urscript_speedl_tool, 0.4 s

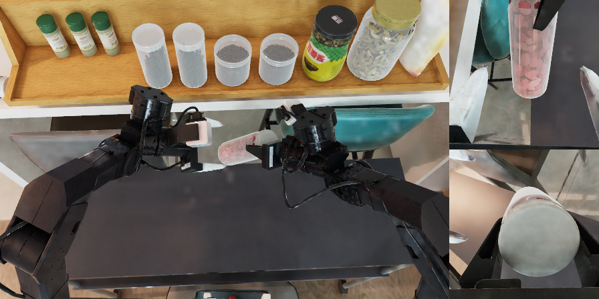R 69 721 369, -65 57 50, 76 47 45, 57. L -17 701 362, 85 48 20, 7 28 -96, 82. Camera 776, -1 89 45, 100 1 0

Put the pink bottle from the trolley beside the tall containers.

speedl(in_tool([-0.001, 0.004, 0.001, 0.00, 0.00, 0.00]), a=5) # right
rq_move(214) # right
speedl(in_tool([-0.001, -0.001, -0.001, 0.00, 0.00, 0.01]), a=5) # left
rq_move(46) # left
